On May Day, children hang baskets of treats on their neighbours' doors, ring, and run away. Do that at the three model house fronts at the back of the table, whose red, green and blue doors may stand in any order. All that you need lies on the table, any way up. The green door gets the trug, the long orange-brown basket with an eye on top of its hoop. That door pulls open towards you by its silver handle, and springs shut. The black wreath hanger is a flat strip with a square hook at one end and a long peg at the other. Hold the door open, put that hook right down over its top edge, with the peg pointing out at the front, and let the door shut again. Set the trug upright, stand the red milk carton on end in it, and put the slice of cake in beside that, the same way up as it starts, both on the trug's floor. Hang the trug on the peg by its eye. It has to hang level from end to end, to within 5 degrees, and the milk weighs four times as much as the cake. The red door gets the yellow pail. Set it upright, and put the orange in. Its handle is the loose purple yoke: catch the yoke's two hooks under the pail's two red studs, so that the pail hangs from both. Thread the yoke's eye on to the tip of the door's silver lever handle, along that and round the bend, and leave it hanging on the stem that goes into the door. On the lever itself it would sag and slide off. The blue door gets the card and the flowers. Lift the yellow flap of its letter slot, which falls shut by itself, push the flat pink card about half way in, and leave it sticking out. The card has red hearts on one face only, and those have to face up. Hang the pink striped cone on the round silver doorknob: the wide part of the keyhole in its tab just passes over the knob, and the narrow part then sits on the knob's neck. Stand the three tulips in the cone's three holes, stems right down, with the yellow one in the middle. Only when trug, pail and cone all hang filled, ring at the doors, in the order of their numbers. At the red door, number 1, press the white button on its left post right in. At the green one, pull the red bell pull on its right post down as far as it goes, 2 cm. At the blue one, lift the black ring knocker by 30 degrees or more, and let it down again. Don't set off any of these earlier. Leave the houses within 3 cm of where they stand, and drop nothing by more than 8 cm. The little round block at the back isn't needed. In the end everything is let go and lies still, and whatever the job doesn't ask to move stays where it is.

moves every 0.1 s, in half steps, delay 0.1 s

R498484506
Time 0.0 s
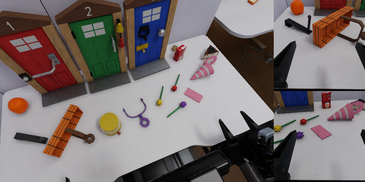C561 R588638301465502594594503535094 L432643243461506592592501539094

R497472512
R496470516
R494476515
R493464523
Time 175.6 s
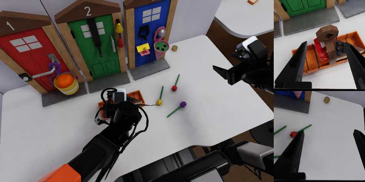C561 R572603337469550581585476548071 L482634317484544588599512512059

L522504494531466493500
L521506496526476493500
L508500497515486495500
L505502498
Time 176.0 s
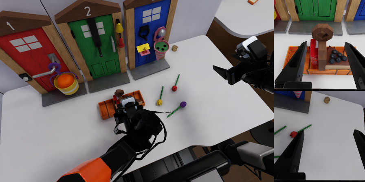C561 R572603337469550581585476548071 L487635315464526590593502537059

hold
L496494500
L496494500
L496494500
L497496501
L498498499
L498498499
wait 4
L487502516503502499500
L476504527504504500500
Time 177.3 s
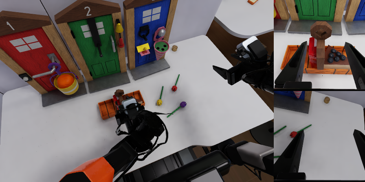C561 R572603337469550581585476548071 L486634316465526590593501536059

L469508528504502500500
L482510517
L490512513
L493510517501502503500
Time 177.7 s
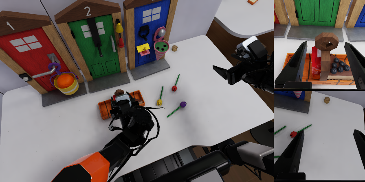C561 R572603337469550581585476548071 L482634320466523591593498535059

L492510519
L494510510
L498508510
L498506514
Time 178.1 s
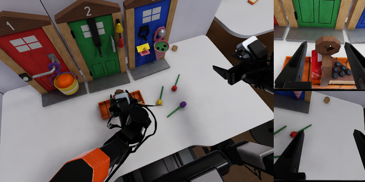C561 R572603337469550581585476548071 L481635323466523591594499535059

L498506516
L496504516
L500502511500500500460
L500502504500500500460
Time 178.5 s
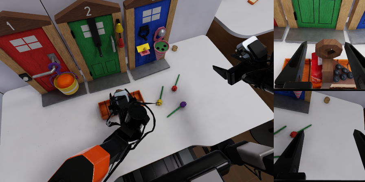C561 R572603337469550581585476548071 L480636325466523591594499535046

L504502502500500500460
L502504501500500500463
L502504501500500500463
L502504501499500502463
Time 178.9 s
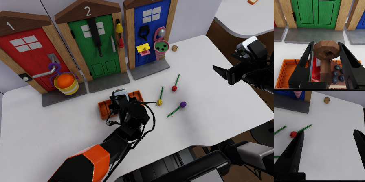C561 R572603337469550581585476548071 L480636325467523591594499534038

hold
hold
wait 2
L500486500
L498468499
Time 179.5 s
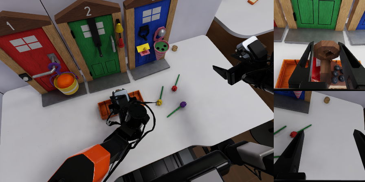C561 R572603337469550581585476548071 L480636325466523591594499535038

L498448499
L495430502
L488422513506500496490
L483420521509500495490
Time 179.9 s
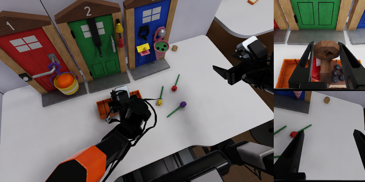C561 R572603337469550581585476548071 L480630326467526591594503534038

L470430535506500496490
L464434546503502497490
L456430549
L458430550504500495490
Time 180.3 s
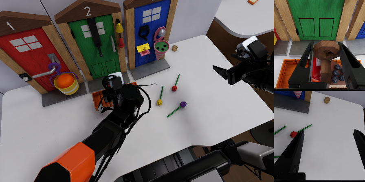C561 R572603337469550581585476548071 L476622333468527591595503532038

L465436544
L468440537505500498490
L473448528
L478454521505500498490
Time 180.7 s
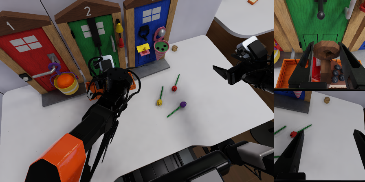C561 R572603337469550581585476548071 L469615342469529591595503531038

L487464512505500498490
L494470504507500499490
L498476499507500499490
L499476497507500499490
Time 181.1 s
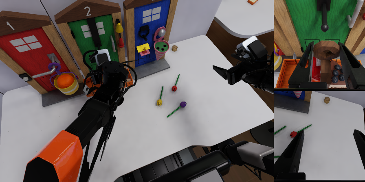C561 R572603337469550581585476548071 L468613344469529591595503531038

L499476497505500498490
L499476497505500498490
L499478497505500498490
L499484497
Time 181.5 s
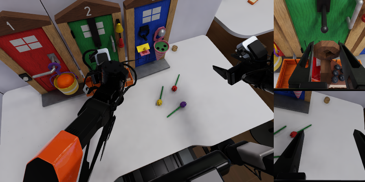C561 R572603337469550581585476548071 L468612344470529591595502531038

L498488499
L500494500
hold
hold
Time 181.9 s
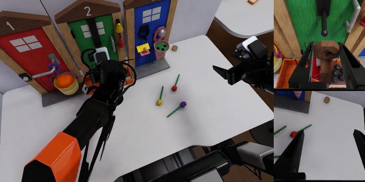C561 R572603337469550581585476548071 L468610344470527591595501531038

hold
L498498506503500499490
L495496511505500498490
L492494514
L491500516503500499490
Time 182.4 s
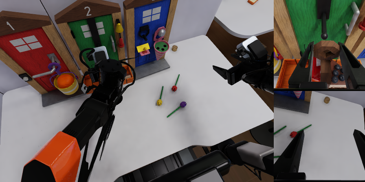C561 R572603337469550581585476548071 L467609344470526592595499531038

L493502517503500499490
L493502517504500500490
L497502512
L500504506
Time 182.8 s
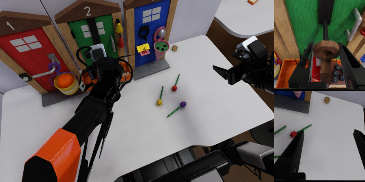C561 R572603337469550581585476548071 L466608347470523593595498531038

L501506503
L501506503
L501506503
L501506503
L499504502
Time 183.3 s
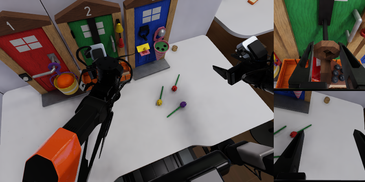C561 R572603337469550581585476548071 L466608347470523593595497531038

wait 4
L500504506
L497504512497500501490
L495504517
L492498519
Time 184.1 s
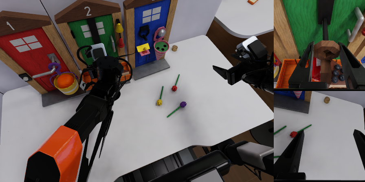C561 R572603337469550581585476548071 L465610349470524592595498531038

L492496520
L492500520
L495500513
L496498509
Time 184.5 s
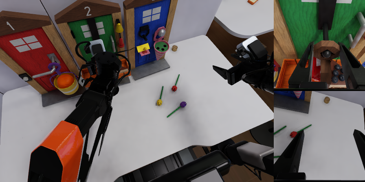C561 R572603337469550581585476548071 L464609352470524592595498531038

L497496512
L497496514
L496504509
L498508506
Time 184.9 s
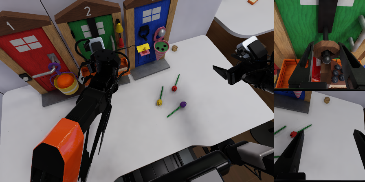C561 R572603337469550581585476548071 L463610355470524592595498531038

L498506504
hold
hold
hold
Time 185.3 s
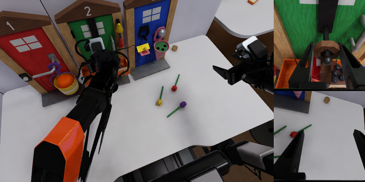C561 R572603337469550581585476548071 L463610355470524592595498531038

L500502500500500500522
L500502500500500500522
L500502500500500500519
L500508500
L500508500
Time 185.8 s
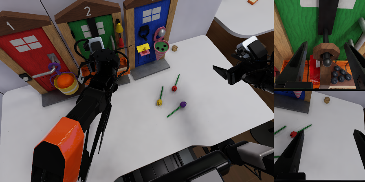C561 R572603337469550581585476548071 L463609355470523593595497531058

L500506500
L500506500
R493514501500490489460 L508496480
R487530501498478480460 L515488458
R478544506496466466468 L522480440
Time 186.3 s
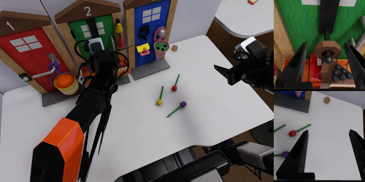C561 R570604337466551579579470554039 L463609352470524592595499532058

R474554511494458457487 L523478432
R472564515491456453500 L501488429500500496500
R472566517491456453500 L481494430496498494500
R470566516491456453500 L452496416492496493500
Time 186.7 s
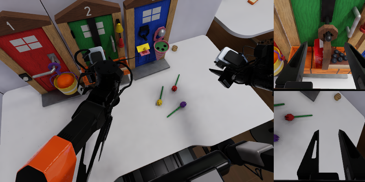C561 R567613339463563569550451572027 L465606341470524592595498531058

R471566514491456453500 L434496402490496492500
R471566514491456453500 L421496392490494492500
R471566514492456451500 L422496390491494490500
R468568515492456451500 L422498390489494489500
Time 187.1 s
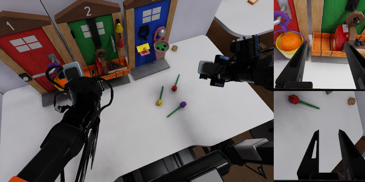C561 R562625341467576555507443582027 L452606322469532590594495534058

R469568513492454451500 L420498390489494491500
R469568513492454451500 L420496390489494491500
R469568513492454451500 L420496388490494492500
R467568512490454451500 L421492392492492493500
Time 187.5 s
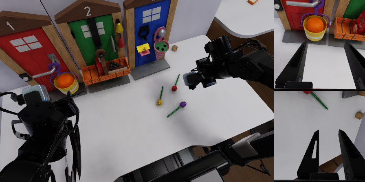C561 R557637345481588544457452577027 L435605299469542585592492538058

R468570511490456451500 L424492396492492493500
R468570511493454449500 L433494410492494493500
R468570511493454449500 L441494422493492495500
R468566509493458454500 L456494443497492497500
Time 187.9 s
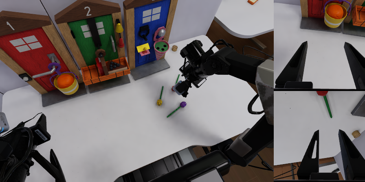C561 R552648347500592539423475558027 L423605281469550581591490541058

R471562508492460456500 L467492459499494497500
R478550506493468465500 L483496478
R481540503495476474500 L491496490
R489524500496488488500
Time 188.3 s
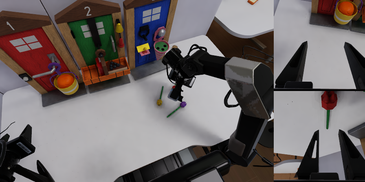C561 R549656349513592538409496541027 L418605276468551580590489543058

R494512500498496495500
R497502501
hold
hold
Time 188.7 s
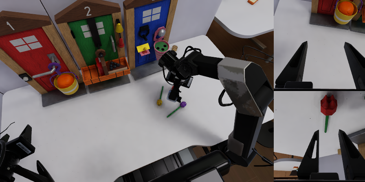C561 R548658349515592537408500538027 L418605276468551580590489543058

hold
R503520503
R504536510
R508542512501502498500
R510528508
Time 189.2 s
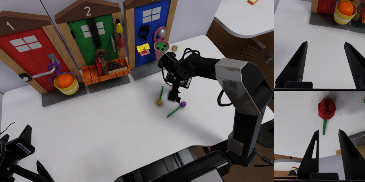C561 R547661350515591538407499537027 L418605276468551580590489543058

R509522506
R505520509
R505522509
R506518507
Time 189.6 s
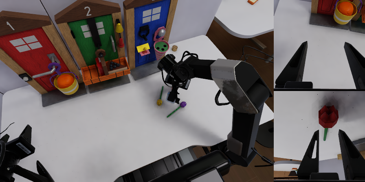C561 R548665352515591538407500538027 L418605276468551580590489543058

R507516505
R506516507
R506516507
R506516507
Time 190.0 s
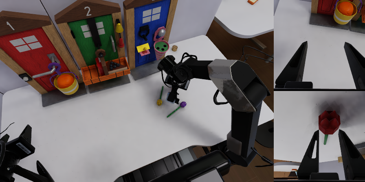C561 R548668352515591538407500538027 L418605276468551580590489543058

R505510504499500502474
R504506502499500502474
R504502502500502500487
hold
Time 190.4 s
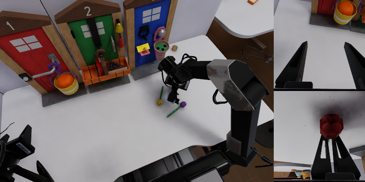C561 R549670353515591538407500538005 L418605276468551580590489543058

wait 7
R500478500
R500454500
R494430504503504510496
R489416506506510517496
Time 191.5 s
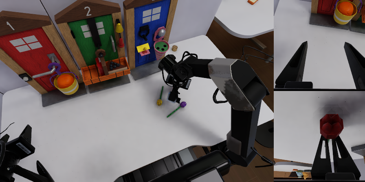C561 R550665352516592536408501539005 L418605276468551580590489543058

R484410508509524532496
R478412511510532545496
R478410512509536551496
R478408512509538553496
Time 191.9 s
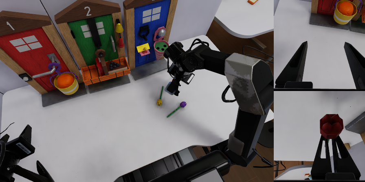C561 R546652354502593536419481555005 L418605276468551580590489543058

R476406512508538555496
R477408510505536556496
R478404511503536555496
R477402514503534557496
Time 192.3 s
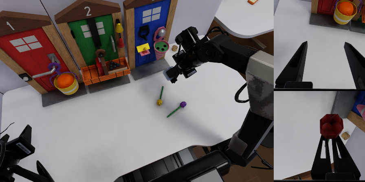C561 R541637355479589539450455574005 L418605276468551580590489543058

R475400514500532558496
R478400512498530558496
R472406517496528557496
R468412521494524556495
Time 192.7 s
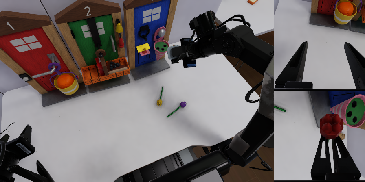C561 R536621358455578543490448585006 L418605276468551580590489543058

R458436535492520551495
R451454545492516546495
R444474553489512543495
R440488558488510540495
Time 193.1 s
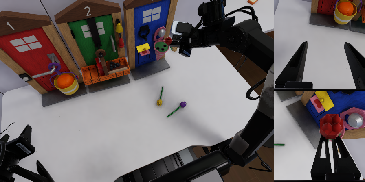C561 R526608365434560546524459588006 L418605276468551580590489543058

R448496552490508530495
R457502541491504522495
R477514525495500513495
R491524516500498506495
